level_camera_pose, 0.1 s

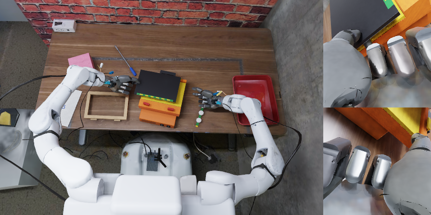R 196 1214 500, -90 18 39, -17 -98 6, 61, tips -26 -121 250, -25 -196 252, -3 -137 150, 18 -140 143, 34 -152 127. L -110 1159 536, 99 8 -8, -8 100 -4, 5, tips -39 159 232, -40 170 232, -19 146 142, 0 150 132, 19 159 122. Camera 1306, 1 95 32, 100 -1 0
R549804375410518539483402506061t500500500i500500500m500500500r500500500l500500500 L473790384599508492492600496005t500500500i500500500m500500500r500500500l500500500

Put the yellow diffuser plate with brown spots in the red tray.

R549804375410518539483402506062 L470789385600508496492600496000
